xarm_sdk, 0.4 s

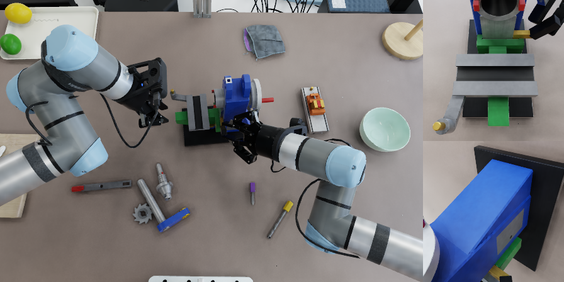R 481 -68 114, 45 70 -56, -76 -2 -64, 33. L 527 102 117, 3 -39 -92, -100 -8 0, 37. Camera 211 -16 774, 34 -2 -94, 0 -100 1
right.set_servo_cartesian([480.9, -68.1, 114.4, -130.9, 31.5, -57.3])
right.set_gripper_position(319)
left.set_servo_cartesian([527.2, 102.1, 117.3, -179.9, -23.1, -85.2])
left.set_gripper_position(356)

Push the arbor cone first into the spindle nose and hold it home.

right.set_servo_cartesian([480.9, -68.0, 114.5, -131.0, 31.5, -57.3])
right.set_gripper_position(313)
left.set_servo_cartesian([528.4, 105.7, 117.7, -179.9, -23.0, -85.1])
left.set_gripper_position(359)
